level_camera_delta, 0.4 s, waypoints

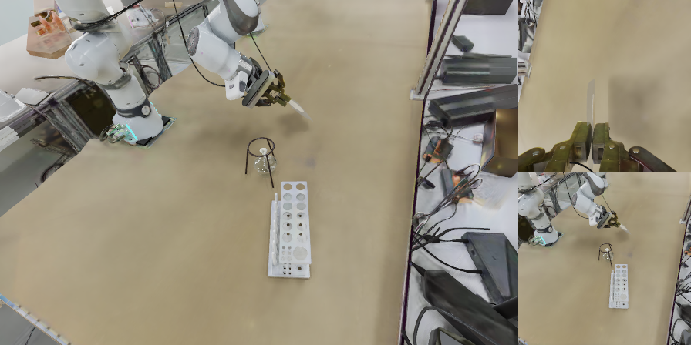R 29 518 776, 65 72 24, -68 69 -25, 2. Camera 641, -9 75 65, 99 12 0

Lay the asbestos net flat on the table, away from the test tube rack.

R496542497499500500514
